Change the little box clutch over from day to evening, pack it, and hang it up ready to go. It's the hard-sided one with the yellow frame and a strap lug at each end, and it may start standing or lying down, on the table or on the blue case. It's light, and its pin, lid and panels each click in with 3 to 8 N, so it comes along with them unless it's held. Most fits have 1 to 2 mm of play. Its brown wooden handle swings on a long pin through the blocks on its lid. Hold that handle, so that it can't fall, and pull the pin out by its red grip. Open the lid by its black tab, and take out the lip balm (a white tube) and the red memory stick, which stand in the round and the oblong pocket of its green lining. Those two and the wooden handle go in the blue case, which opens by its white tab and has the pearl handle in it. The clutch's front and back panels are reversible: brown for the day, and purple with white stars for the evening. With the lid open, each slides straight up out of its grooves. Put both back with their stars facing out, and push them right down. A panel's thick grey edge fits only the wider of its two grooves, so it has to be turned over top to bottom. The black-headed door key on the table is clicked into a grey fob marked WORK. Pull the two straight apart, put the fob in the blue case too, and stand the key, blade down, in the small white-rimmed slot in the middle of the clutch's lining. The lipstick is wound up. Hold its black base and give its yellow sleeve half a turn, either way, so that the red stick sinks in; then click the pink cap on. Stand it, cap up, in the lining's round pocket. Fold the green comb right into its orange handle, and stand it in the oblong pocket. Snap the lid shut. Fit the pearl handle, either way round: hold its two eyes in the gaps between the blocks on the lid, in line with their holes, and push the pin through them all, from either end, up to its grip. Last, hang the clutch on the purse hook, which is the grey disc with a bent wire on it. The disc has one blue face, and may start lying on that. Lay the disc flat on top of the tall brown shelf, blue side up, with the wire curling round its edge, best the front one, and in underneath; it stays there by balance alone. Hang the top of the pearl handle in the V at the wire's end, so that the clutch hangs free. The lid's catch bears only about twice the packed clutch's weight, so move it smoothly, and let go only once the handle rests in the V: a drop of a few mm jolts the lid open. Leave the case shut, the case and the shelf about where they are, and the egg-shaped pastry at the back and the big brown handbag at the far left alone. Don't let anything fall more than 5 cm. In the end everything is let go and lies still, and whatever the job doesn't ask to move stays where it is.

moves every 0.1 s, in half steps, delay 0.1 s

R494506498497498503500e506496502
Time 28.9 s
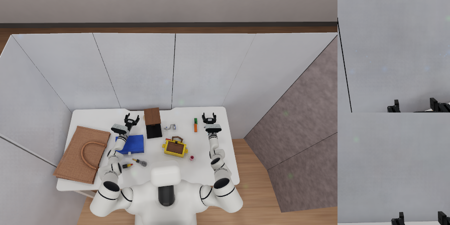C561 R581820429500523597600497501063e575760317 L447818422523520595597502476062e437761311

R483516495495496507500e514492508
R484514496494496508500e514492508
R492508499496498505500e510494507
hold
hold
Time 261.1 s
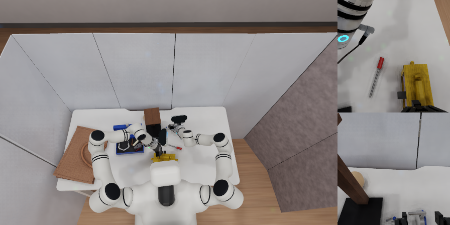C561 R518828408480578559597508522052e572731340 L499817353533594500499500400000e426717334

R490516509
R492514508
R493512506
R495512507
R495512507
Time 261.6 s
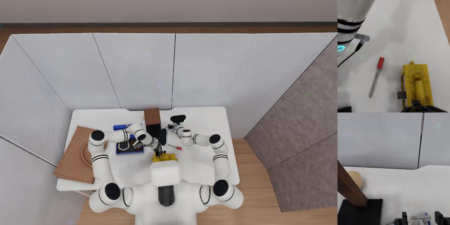C561 R516832411480579559597508522052e568733339 L499817353533594500499500400000e426717334

R495510507
R495504502
R496500498
R496500498500502500460
R498500499500502500460
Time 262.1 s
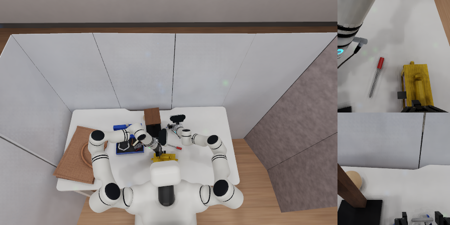C561 R516833412480579559597508521046e566735338 L499817353533594500499500400000e426717334

R496500498502500501461
R500500500502500501467
R501502498500500500467
R500500500500500500467
hold
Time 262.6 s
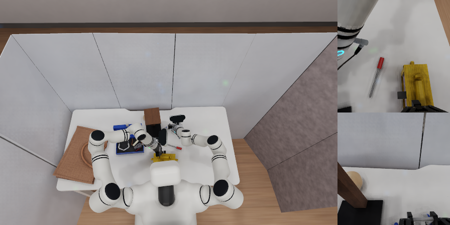C561 R515833412480578559597509521035e566735338 L499817353533594500499500400000e426717334

hold
hold
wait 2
R502478496 L471502507499504502500
R501454492 L441504512500508504500
R504442495 L427506519501504507500
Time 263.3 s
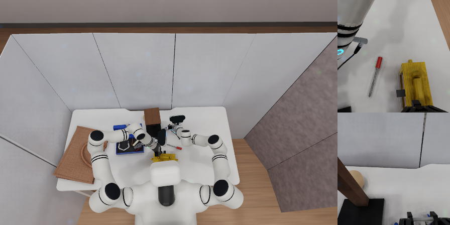C561 R515831410480579558597509521035e567734339 L496817354533595499495500400000e425717334

R505450498506494496490 L428506515501506507500
R502460494509488493490 L428504515501506507500
R502466490509488493490 L428504515499504506500
R503474488511486494490 L429504518499506506500
R503482488514484493490 L428506517501506507500
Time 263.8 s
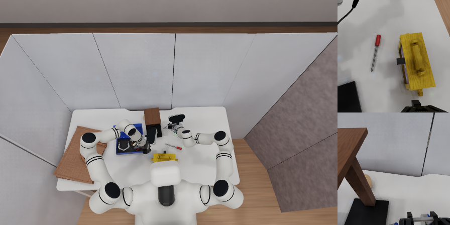C561 R514821408478576562595504530035e574727341 L478818357526596497487501401000e417716330

R504486486513482490490 L428506515501504507500
R503486484513482490490 L429506513501506507500
R502484486515482491490 L428508515501506507500
R504486486515484491490 L431510514501504507500
R504486486515484491490 L431516514501504507518
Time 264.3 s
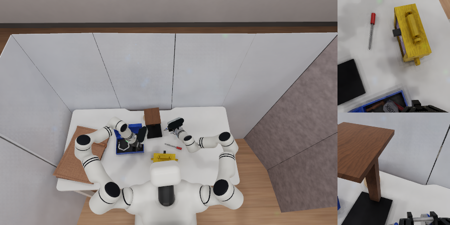C561 R514816404473569567589492545035e579727339 L460820361520598497480501402000e413715327

R503486484517482492490 L429520513499506506518
R503486484514482493490 L432520512499506506514
R504488484514484493490 L436524512499504506500
R503484488517484492490 L437528510500506504500
R503486484517484492490 L437530510502506505500
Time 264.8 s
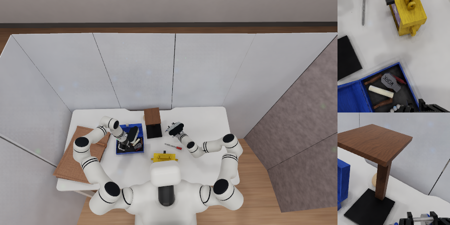C561 R513812400466562571580478557035e584729337 L442824365514599497472501404017e411718326

R502486486516484494490 L436530508499504506500
R502486486517484492490 L435530509499506506500
R504486486517486492490 L437528510499504506500
R502482481519482491490 L466518503
R500480478524478490490 L494508499
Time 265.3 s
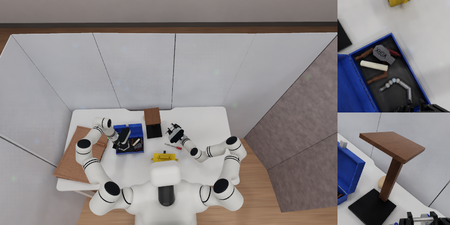C561 R512808396459553574568464564035e589731335 L426831368508600497466500406017e412723325

R500478478526480489490 L503502499
R503478477527480488490
R501478477526480489490
R502478479526482489490
R500478478527482488490
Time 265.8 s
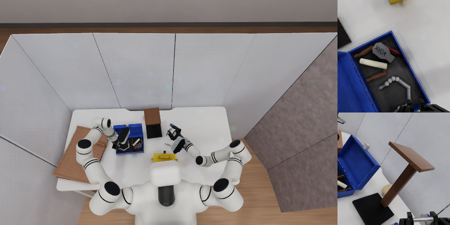C561 R511803389448539576551442564035e593734332 L426831368508600497467500406017e412724325

R497476477527482488490
R491478481530486487490
R484480482530488487490
R471482481530490487490
R466482483532492485490
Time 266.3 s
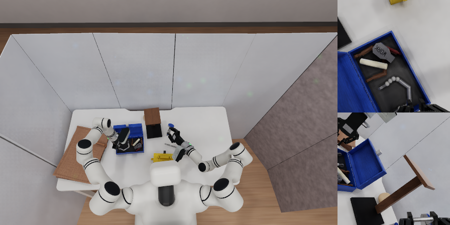C561 R509797384442526577533421552035e593737330 L426831368508600497467500406017e412724325

R462484482532492485490
R460486481530492485490
R461484484530492485490
R461484484532492485490
R463484484530494487490
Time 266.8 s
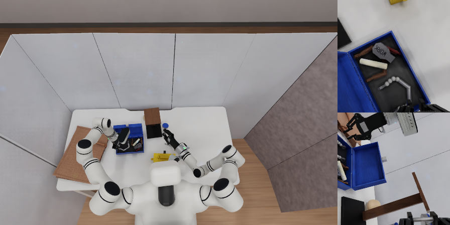C561 R500793380439513578516405528035e586744329 L426831368508600497467500406017e412724325

R468486484524496489490
R473488486519496491490
R485494494511498494490
R488494497509498495490
R488494497511498494490
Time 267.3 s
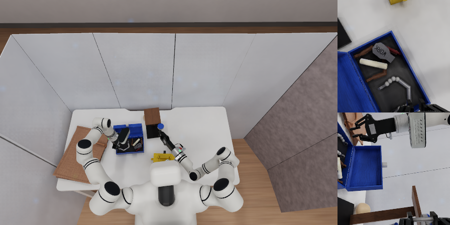C561 R494791377437505577507401512035e581748328 L426831368508600497467500406017e412724325

R485492494511496494490
R485492494511496494490
R487492495513498495490
R489494495511498494490
R493496497
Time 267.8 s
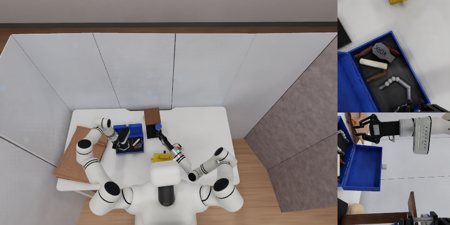C561 R491789376435501576501400502035e578749328 L426831368508600497467500406017e412724325

hold
hold
hold
R494500519502506501490
R489498537501512503490
R485500541499516502490
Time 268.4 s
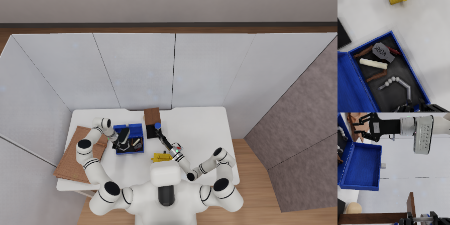C561 R490788378437499578500400500035e576750328 L426831368508600497467500406017e412724325

R483504534500516500490
R486504522500512500490
R488504517498510499490
R490502518498510499490
R491502516500508500490
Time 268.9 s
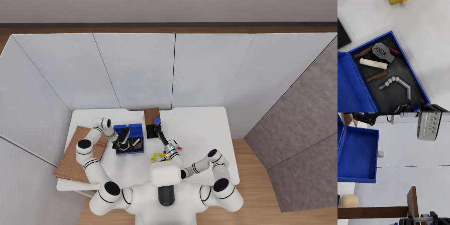C561 R487788386448499585500400500035e570753326 L426831368508600497467500406017e412724325

R492502514500506500490
R494502515500506500490
R494502508
R497506503
R497508501
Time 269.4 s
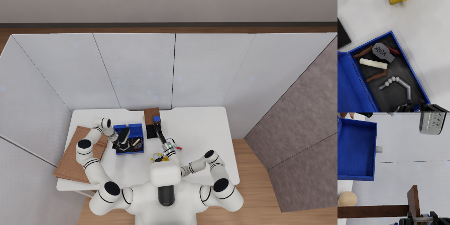C561 R486789389452499588501400499035e566754325 L426831368508600497467500406017e412724325

R500510500
R498510499
R500506500
hold
hold
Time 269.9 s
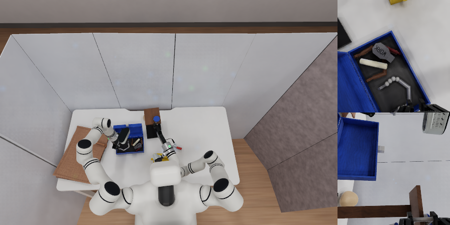C561 R486790390452499588501400499035e565754325 L426831368508600497467500406017e412724325

hold
R501502498498500499517
R500502500498500499517
R500502500499500502514
hold
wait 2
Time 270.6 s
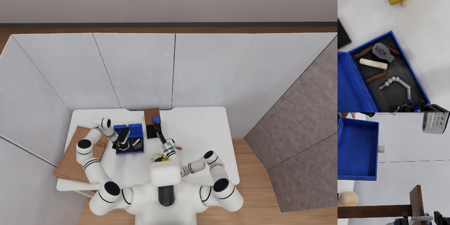C561 R486790390452499588501400500050e566754325 L426831368508600497467500406017e412724325

hold
R523500486500492500500
R549500473500484500500
R564504482491490501500
R563508490485496500500
R550518489475500502500
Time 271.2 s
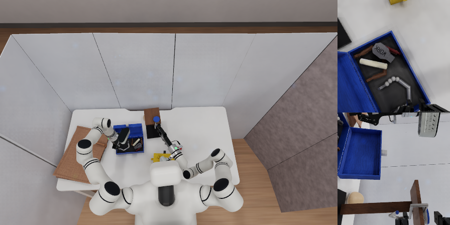C561 R493791384444503583502400504050e575751327 L426831368508600497467500406017e412724325

R546526494466506503500
R542526494464508504500
R540526493464506502500
R538526492462506501500
R537524494464506502500
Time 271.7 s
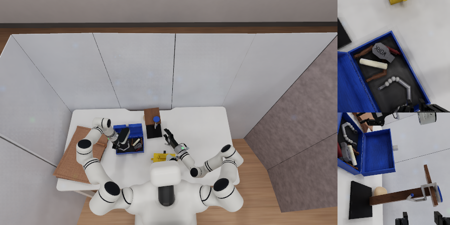C561 R503798381447527581505406535050e586742330 L426831368508600497467500406017e412724325

R537522494464506504500
R540524493464506502500
R539522495466506503500
R539522495464506502500
R539522495464506502500
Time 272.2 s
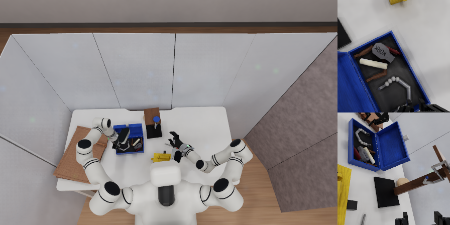C561 R512806378450551570511424564050e594730332 L426831368508600497467500406017e412724325

R539522495466506503500
R539528495464506502500
R538532497464508502500
R539534501467508501477
R538540497466506503477
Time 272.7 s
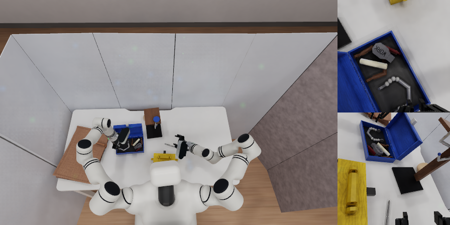C561 R521814374451571551517450585046e599718334 L426831368508600497467500406017e412724325

R538544497464506502485
R541544496464508502500
R533538499469506502500
R529534499473504502500
R520526498480504502500
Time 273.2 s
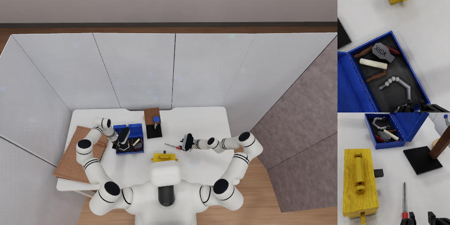C561 R530826372452582530523479595028e598714334 L426831368508600497467500406017e412724325

R508514497488502502500
R507512499490502502500
R508514497488504502500
R512516498488504502500
R507512499488502502500
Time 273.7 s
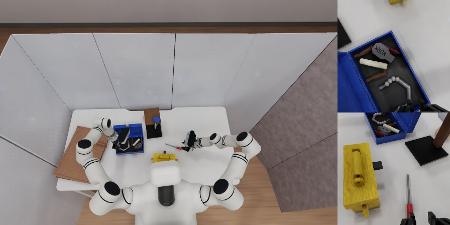C561 R533830371451585521525491596028e597716335 L426831368508600497467500406017e412724325

R506510501491502501500
R507512499491502501500
R505512498490502502500
R504508500493502501500
hold
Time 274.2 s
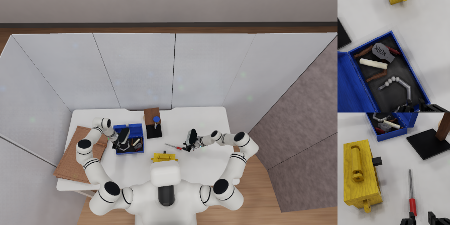C561 R535833370450586514526499596028e595718336 L426831368508600497467500406017e412724325

hold
hold
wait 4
R488520502500502500500 L503526499
R479536504500504500500 L503544499
R475540498500506500500 L504548495
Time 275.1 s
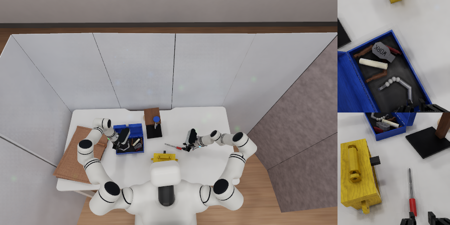C561 R534835371451586514528500596028e593720336 L426834368508600497466500406017e413725325

R479532498 L501536498
R485526500 L501528498
R488520503 L502524501
R489518500 L503520499
R490516498 L502516501
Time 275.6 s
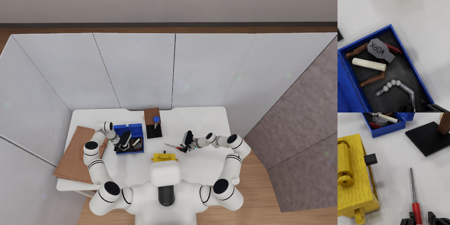C561 R530842371451586516530500595028e589727336 L427842367508600496466499406017e417732326

R492514499 L502514501
R494508499 L501510503
R494508499500502500487 L504510502502500501492
R494512499500502500487 L502512501502500501492
R496510500500502500492 L502512501500500500495
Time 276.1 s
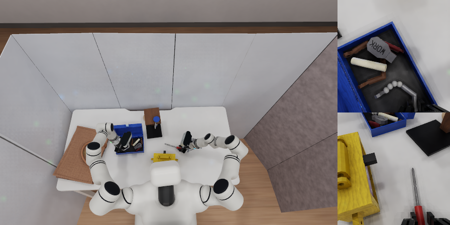C561 R528845371451586516530500595020e587729336 L427845367508600497467500406013e419734326

R498506499500500500484 L499506502500498500490
R500502500500500500485 L502500501500500500490
R502502501500500500488 L502500501500500500493
R502502501500500500488 L499500502500500500493
R502502501500500500488 L499500502502500501493
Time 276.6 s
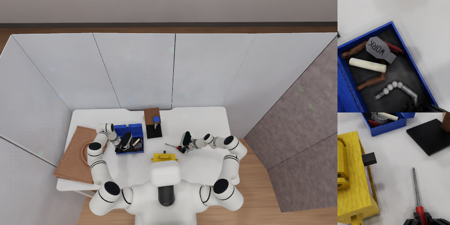C561 R527846371451586516531500595013e586730336 L427846367508600497467500406008e420735326

hold
hold
hold
hold
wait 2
R504458495503498499490 L501462498
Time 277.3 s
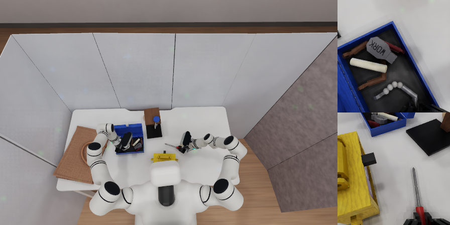C561 R527846371451586515531500595013e588729336 L427846367508600497467500406008e419734326

R507418490 L503424499
R523408473513488501490 L523414492496504498493
R543422455523478501490 L545424482492506499493
R553454442518480499490 L562442476492506499493
R549472451515486500490 L561456478491506501493
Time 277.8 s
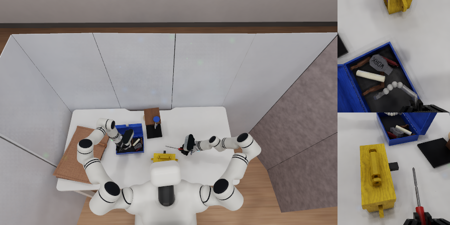C561 R531830362448584518518491598014e599717333 L434831363509599493467496406008e413723326

R540476458515486500490 L560462478491506501493
R529486467507492499490 L542474488496504500493
R526490470509492499490 L541474485494506498493
R526488463514486502490 L548470479492504499493
R537494444511484500490 L564464477492504499493
